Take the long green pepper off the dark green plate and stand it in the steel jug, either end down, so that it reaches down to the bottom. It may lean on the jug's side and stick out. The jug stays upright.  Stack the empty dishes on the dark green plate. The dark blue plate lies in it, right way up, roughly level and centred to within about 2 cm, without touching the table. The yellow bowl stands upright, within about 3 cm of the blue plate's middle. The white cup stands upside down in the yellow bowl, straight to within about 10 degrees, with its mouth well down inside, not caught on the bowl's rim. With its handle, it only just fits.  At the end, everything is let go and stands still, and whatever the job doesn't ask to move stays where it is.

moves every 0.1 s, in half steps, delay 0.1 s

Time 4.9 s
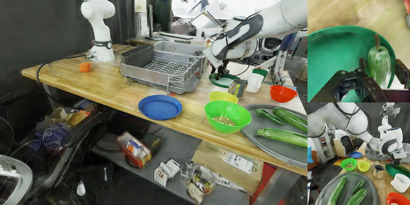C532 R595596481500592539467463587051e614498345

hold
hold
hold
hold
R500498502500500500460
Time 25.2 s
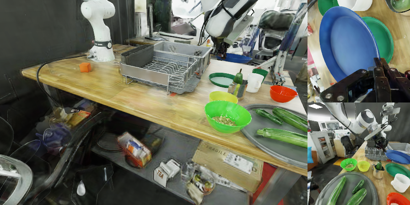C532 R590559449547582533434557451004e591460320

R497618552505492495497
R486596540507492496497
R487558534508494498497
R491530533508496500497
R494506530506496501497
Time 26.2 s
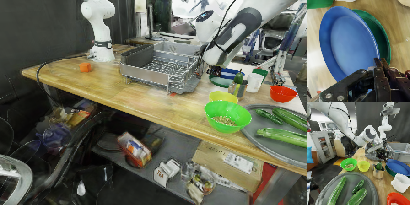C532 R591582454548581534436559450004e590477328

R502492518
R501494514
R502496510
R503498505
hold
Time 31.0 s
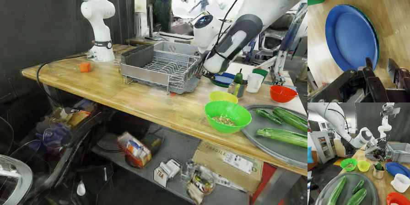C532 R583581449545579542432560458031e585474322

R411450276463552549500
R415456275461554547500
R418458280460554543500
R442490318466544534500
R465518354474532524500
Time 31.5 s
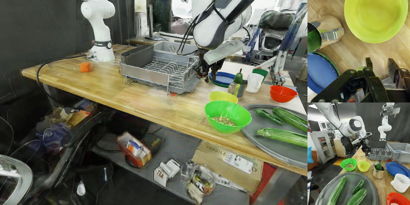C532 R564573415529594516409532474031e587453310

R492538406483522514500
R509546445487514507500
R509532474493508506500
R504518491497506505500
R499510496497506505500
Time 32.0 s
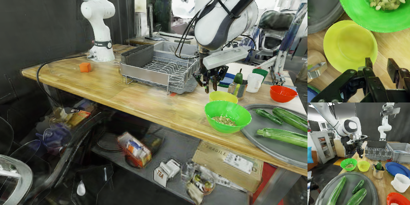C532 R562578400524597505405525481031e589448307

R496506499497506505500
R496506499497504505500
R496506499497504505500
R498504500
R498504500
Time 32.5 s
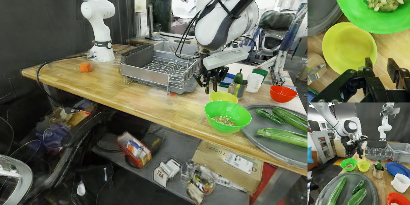C532 R562579400523597504404523483031e589448307

hold
hold
hold
hold
R499498504
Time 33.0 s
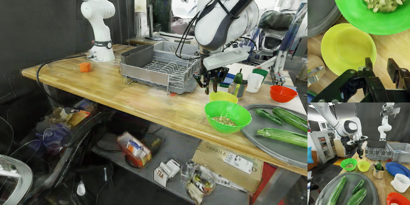C532 R562579399522597503404522483031e589448307

R499498504
R497506507
R496512509
R500532508
R506548507
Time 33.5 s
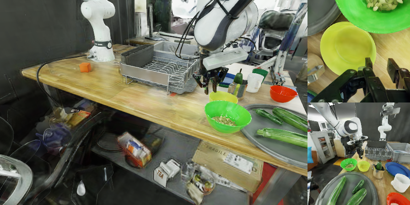C532 R562580400522598503404522483031e589449308

R510558506
R512562508
R510554508
R508544507
R504530507
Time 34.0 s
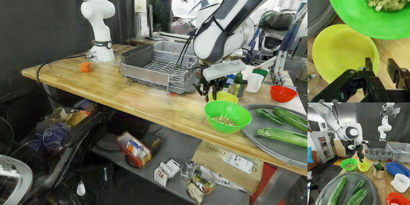C532 R564590400522597502404523483031e587454311

R499518506
R500508502
R503502497
R503500497
R503498495
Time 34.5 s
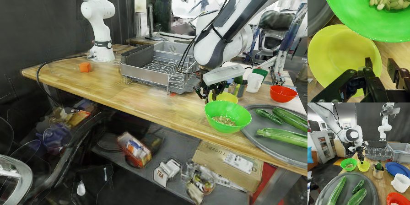C532 R565593401523597503404523483031e586456312

R503498495
R503498495
R503500495502500502470
R503500495502500502470
R505500493500500500474
R505498493500500500483
R503496493500500500491
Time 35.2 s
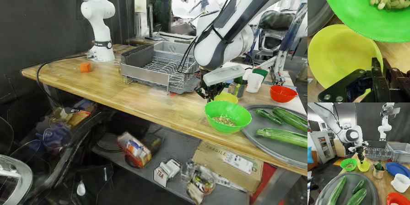C532 R565594401522597503404523483007e586456312

R501496496500500500495
R501496494500500500495
R501496494500500500495
R501496496
R499496496
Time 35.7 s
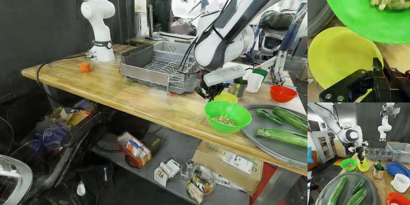C532 R566594400522597504404522483005e586456312

R500496498
R498496500
R498496502
R500498502
hold
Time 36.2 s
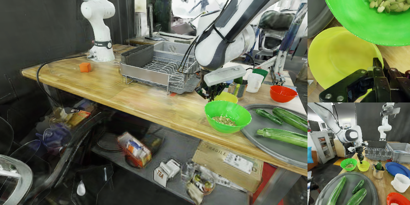C532 R565593400522597503404522483005e586455311

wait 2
R499490506
R498480509
R494454520
R489430527
R490400531498498498495
R490378529497494497495
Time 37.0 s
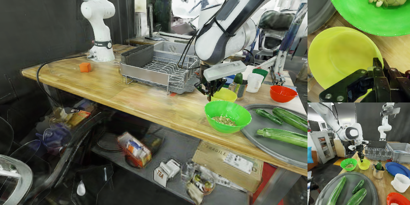C532 R564588402520598505404521484005e588452311

R492348522495488497495
R497326515495482497495
R521324532495476497496
R544330554495474497496
R577372590497472497496
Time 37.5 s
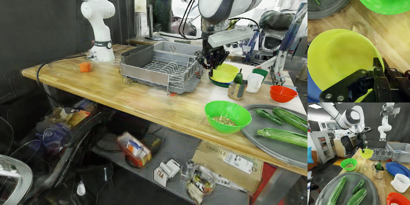C532 R563560408518598506405519475004e596442308

R600412622497472495496
R613456645497472495496
R616486657496472493496
R607512663497470495496
R595532666495470495496
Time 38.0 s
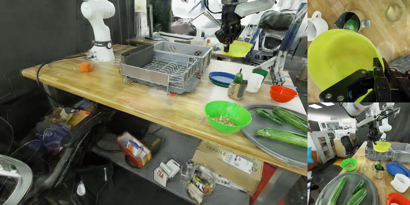C532 R583544429516598509411518459005e606440314

R576568662495470497496
R563596658495472497496
R529640627495474497496
R503672598496476499496
R481672565496482499496
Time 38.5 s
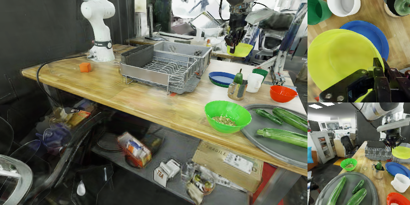C532 R600555453515598511419519445005e610455331

R474658551500488500496
R478616540500492500496
R482580532
R488544529
R489524525
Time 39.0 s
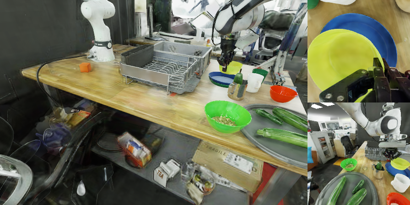C532 R598578457517598509422519440004e610473340

R490514521
R491514516
R491516514
R492518512
R494516510
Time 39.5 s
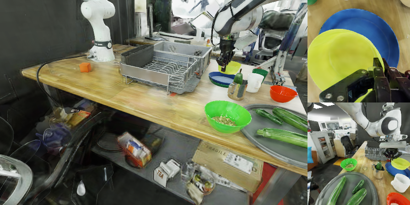C532 R598579459516598510422519440004e610475340

R496510509
R497502505
R497496503
R498494498
R499494496
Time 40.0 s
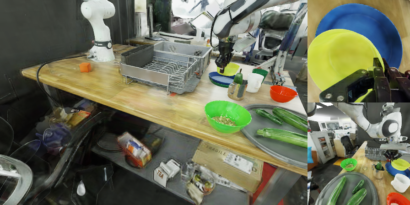C532 R597581461515598511423518439004e611478342

R501496496
R503500495
R503500495
R503500495
R501500496
R501500496
R501500496
R501506496
R501512496498500502496
R503526495495500505496
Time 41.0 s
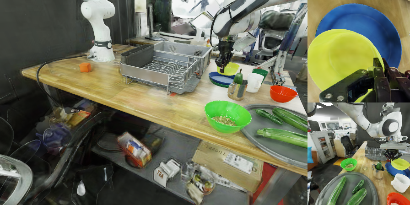C532 R597581461515598510423518439004e611479342

R503540497491500508496
R504544501493500508496
R502542508497500505496
R499532513
R494522511
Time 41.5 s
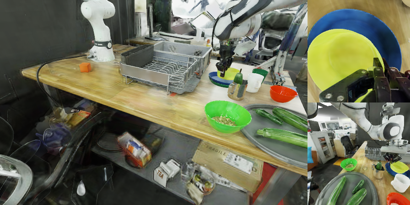C532 R598587459511599506422512439004e613481343

R492512512
R492506512
R495502513
R494502511
R496504511502500500530
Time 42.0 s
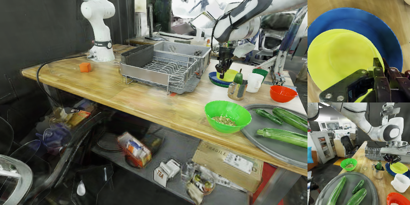C532 R598588459511599506422512439004e613483344

R496504511500500500530
R498506509500500500528
R499504506500500500519
R499504504500500500511
hold
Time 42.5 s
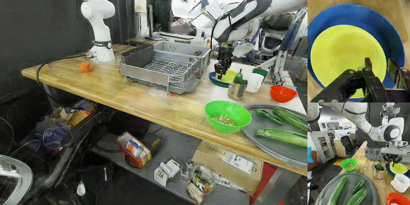C532 R597589460511599506422512438034e613485344

hold
hold
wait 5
R502484498
R499470496
R508426488506512501540
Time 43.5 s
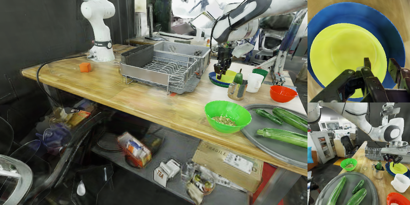C532 R597589461511599506422512438035e613485344

R516382480513522501540
R548384459525544503540
R549410453523540501540
R576438424528556504534
R605458406537572512525
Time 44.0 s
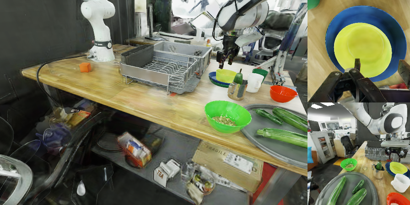C532 R601573462511598515413517454067e612471339

R630462392549588518517
R645460377555594525508
R653464357553596529500
R635500367541578528500
R607524391534558523500
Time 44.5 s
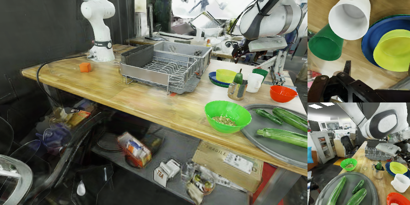C532 R622567453514591540401511510089e609453329

R564530429522534516500
R532530460512518510500
R510512481507508505500
R502498491507504503500
R501492496506502501500
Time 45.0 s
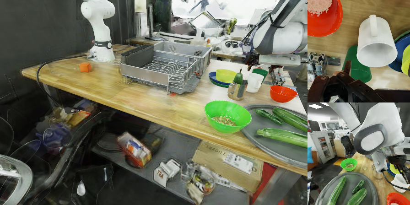C532 R633574443515588545405501530089e611449327

R503492495506500501500
R503492495506500501500
R505490495506500501500
R507492492
R504494491
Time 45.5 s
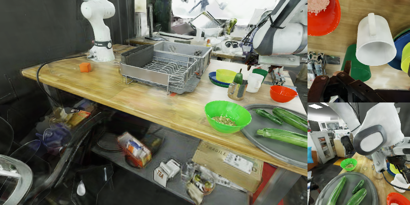C532 R633573444515587547405500531089e611449327

R500494490
R498494492
R497494495
R500496498
hold
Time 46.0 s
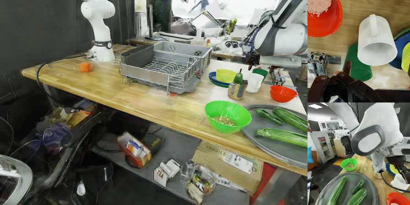C532 R633573443515587547405499531089e612448327

hold
hold
hold
hold
hold
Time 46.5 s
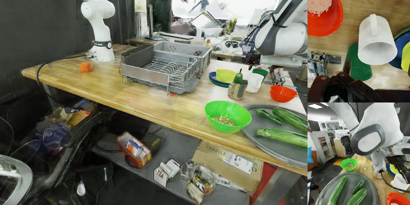C532 R633572443514587547405499531089e612448327

hold
R499508506
R501514512
R502532518500498498500
R505546522
R506558527502496498500
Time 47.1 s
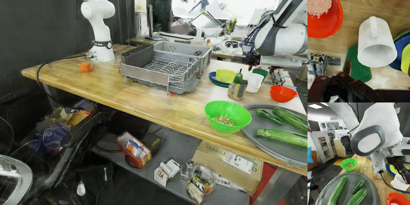C532 R633574442514587547405499530089e613448328

R507562533
R508558535
R506550536
R503538532
R500528531
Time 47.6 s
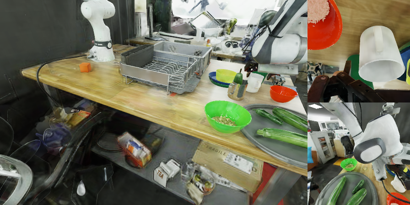C532 R634583444513588546404499529089e615453332

R501520524
R500514520
R501510516
R501508514
R501508514
R503508512
R503508512
R503508512
R503510512502498498460
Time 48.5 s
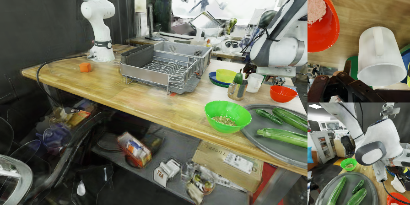C532 R634585445513588546404499529089e615456334

R503510512502498498460
R501508512502498498460
R500508510502500498460
R500506508502500500460
R501506504500500500460
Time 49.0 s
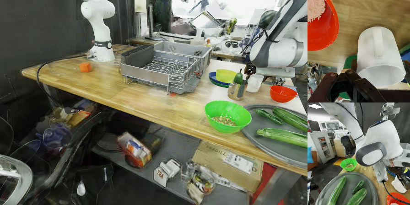C532 R634585446514587547404500528072e615457334

R500506500500500500460
R500506498
R500506498
R499506496
R499506496
R499506496
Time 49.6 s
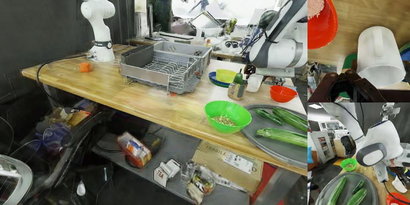C532 R634585447514587548404500528072e614457334

R501506496
R499506496
R499506496
R501496494
R501484494
R500454490
R499422486498500498490
R490382480497494495490
R477352468496490491490
R457326450492480483490
R445312436489470476490
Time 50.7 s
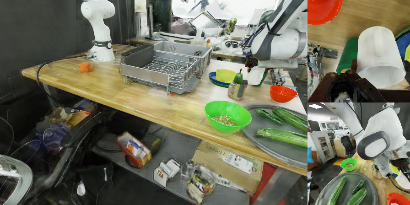C532 R634573449517585550403506523072e611452329

R419322417484456463490
R400336405479446451490
R376374390476438444490
R363406384474434438490
R354438384472434436490
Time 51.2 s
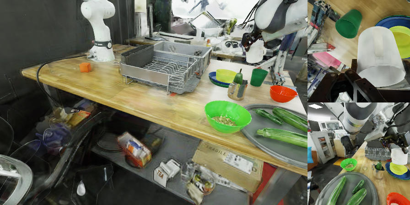C532 R615543441527582551408537489072e598439306

R355456388470434435490
R359468395469436431490
R362472403468436429490
R360476411466438428490
R356476419466438428490
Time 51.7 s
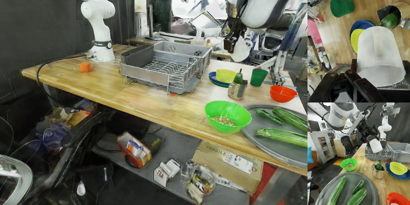C532 R584538421538577551446564445072e588438286

R350484422462440428490
R349492424460442427490
R349504424458444427490
R348512428457444425490
R353536435453446426490
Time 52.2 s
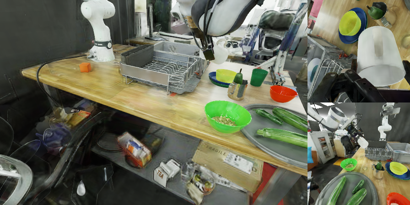C532 R553539405551569552505558419072e580445280

R359556442453448424490
R381590458454452428490
R400616470455456432490
R421636482463466444490
R434644488470474455490
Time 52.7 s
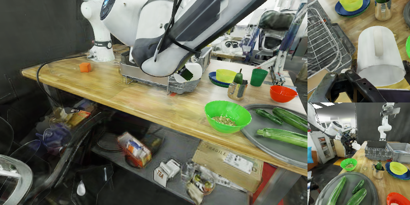C532 R530558392562559552552519417072e569465284

R448626495481484469490
R456606497488490480490
R465566499494496489490
R471534498
R475500497
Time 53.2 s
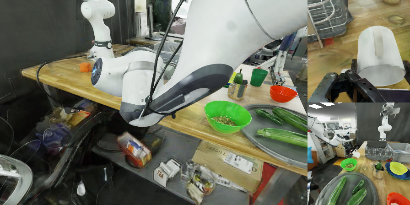C532 R525585391566553553562500422072e564490291

R478480492
R481470490
R485468487
R487470486
R489472486
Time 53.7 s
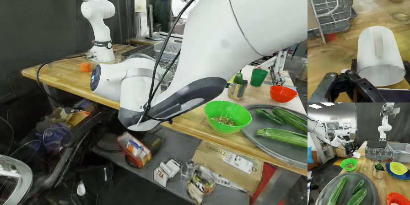C532 R523587393566552554563500422072e565495293

R491478486
R494484489
R499488494
R502492498
R504496499
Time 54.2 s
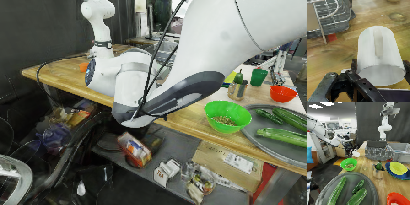C532 R522584391567553552562499421072e565494293

R504500499
R504500499
R504502499
R504502499
R504500499
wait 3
